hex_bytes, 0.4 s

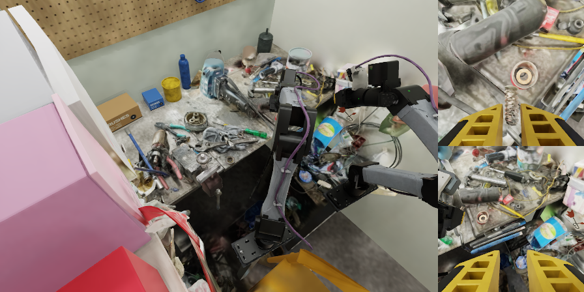R 449 575 637, -17 66 74, 98 1 21, 22. L 268 727 730, 13 84 53, 98 -2 -21, 12. Camera 827, 0 81 58, 100 0 0

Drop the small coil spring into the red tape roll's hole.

800800800800800800C1E7D886F8E98047F6807E68
